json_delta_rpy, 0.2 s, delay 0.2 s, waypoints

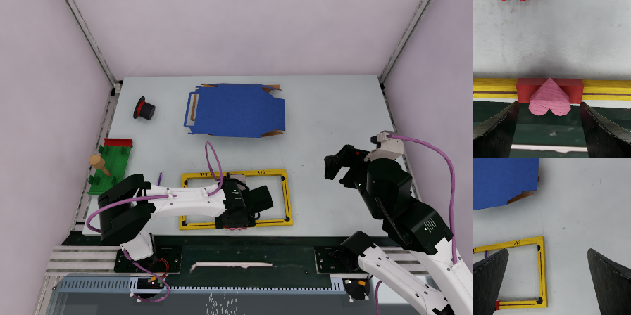R 199 -244 277, 94 9 -34, -3 -95 -31, 83. L 111 40 42, 31 2 -95, 4 -100 -1, 65. Camera -163 11 941, 49 3 -87, 0 -100 -3

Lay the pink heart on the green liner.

{"right": {"position": {"x": 0.0, "y": 0.0, "z": 0.1}}, "left": {"position": {"x": 0.0, "y": 0.0, "z": -4.0}, "rotation": {"roll": 0.3, "pitch": -0.4, "yaw": 0.1}}}
